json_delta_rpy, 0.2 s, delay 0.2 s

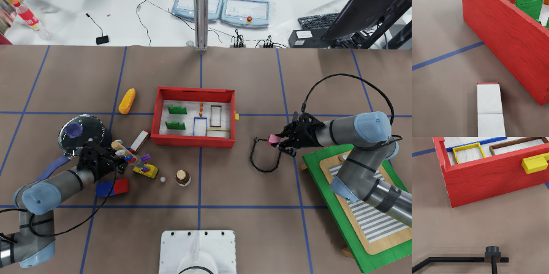R 440 -300 93, 19 49 -85, 93 -36 0, 35. L 405 288 50, 61 -36 -71, -51 -86 0, 41. Camera 188 -20 788, 36 -1 -93, 0 -100 1

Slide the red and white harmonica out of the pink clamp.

{"right": {"position": {"x": 0.6, "y": 0.0, "z": -1.6}, "grip": 0.00}}
